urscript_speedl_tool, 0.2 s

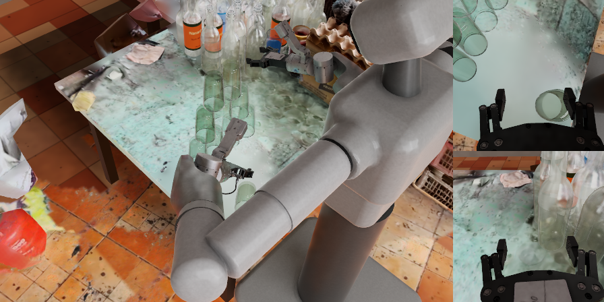R 117 980 1247, -76 28 59, 62 2 79, 70. L 40 994 781, 30 70 65, 90 1 -43, 69. Camera 1176, 1 76 64, 100 -2 0

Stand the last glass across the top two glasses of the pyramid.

speedl(in_tool([0.000, 0.000, 0.000, 0.00, 0.00, 0.00]), a=5) # right
rq_move(0) # right
speedl(in_tool([-0.046, 0.039, 0.010, -0.02, -0.03, 0.05]), a=5) # left
rq_move(0) # left
